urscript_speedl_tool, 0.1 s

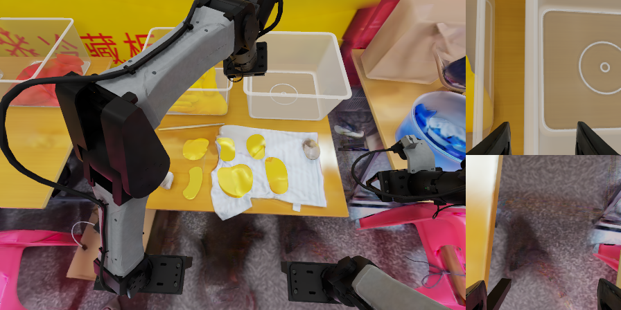R 370 471 153, -5 93 37, 99 1 10, 75. L 32 374 445, 14 82 55, 99 -12 -6, 44. Camera 547, -2 90 44, 100 2 0

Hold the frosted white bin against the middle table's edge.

speedl(in_tool([0.000, 0.000, 0.000, 0.00, 0.00, 0.00]), a=5) # right
rq_move(58) # right
speedl(in_tool([0.050, 0.014, 0.112, -0.03, 0.05, 0.01]), a=5) # left
rq_move(157) # left
